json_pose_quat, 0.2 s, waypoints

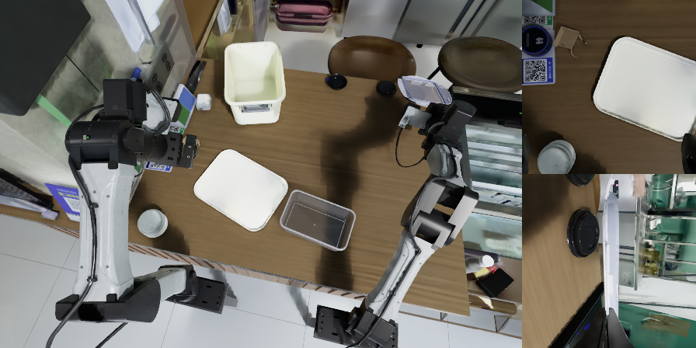R 686 -390 108, 92 -2 -40, 40 -3 92, 1. L 273 277 320, 49 1 -87, 1 -100 -1, 97. Camera -11 -10 873, 42 13 -90, 22 -98 -4
{"right": {"position": [0.686, -0.390, 0.108], "rotation": [0.388, 0.602, 0.579, 0.389], "gripper": 0.001}, "left": {"position": [0.273, 0.277, 0.320], "rotation": [0.006, -0.968, -0.006, -0.252], "gripper": 0.097}}

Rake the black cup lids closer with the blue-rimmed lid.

{"right": {"position": [0.681, -0.384, 0.105], "rotation": [0.371, 0.631, 0.587, 0.346], "gripper": 0.000}, "left": {"position": [0.273, 0.277, 0.319], "gripper": 0.098}}
